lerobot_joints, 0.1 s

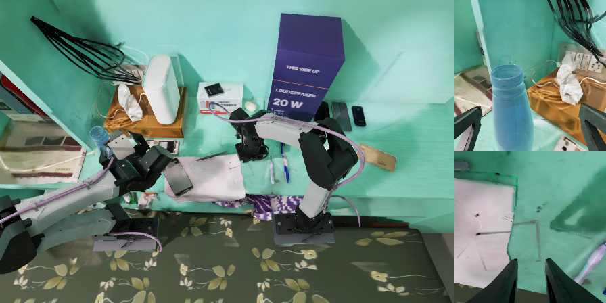R joints 36 100 63 -52 0 22, 240 -132 61, 0 0 -100, 24 -97 0, 25. L joints -48 57 30 -38 -84 -65, 232 302 226, 77 63 -10, 63 -78 0, 89. Camera -156 -25 875, 47 -3 -88, -3 -100 1
{"right_j1.pos": 36.5, "right_j2.pos": 100.2, "right_j3.pos": 62.7, "right_j4.pos": -52.3, "right_j5.pos": -0.3, "right_j6.pos": 22.3, "right_grip.pos": 27, "left_j1.pos": -48.3, "left_j2.pos": 56.7, "left_j3.pos": 30.2, "left_j4.pos": -38.0, "left_j5.pos": -83.8, "left_j6.pos": -64.7, "left_grip.pos": 99}

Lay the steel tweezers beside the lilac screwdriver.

{"right_j1.pos": 38.6, "right_j2.pos": 103.0, "right_j3.pos": 66.9, "right_j4.pos": -54.2, "right_j5.pos": 0.2, "right_j6.pos": 4.2, "right_grip.pos": 28, "left_j1.pos": -48.3, "left_j2.pos": 56.7, "left_j3.pos": 30.2, "left_j4.pos": -38.0, "left_j5.pos": -83.8, "left_j6.pos": -64.7, "left_grip.pos": 100}
